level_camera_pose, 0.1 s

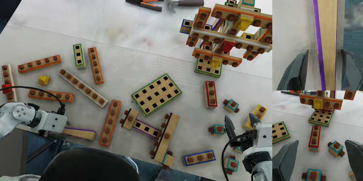R 289 545 142, -7 32 94, 100 1 7, 66. L -239 667 130, 49 86 -12, -22 -1 -98, 44. Camera 687, 0 92 38, 100 0 0
R572636285493532594600501507066 L440667283549586488478499402044

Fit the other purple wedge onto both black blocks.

R572636285493532594600501507067 L440667282549587488478499403000
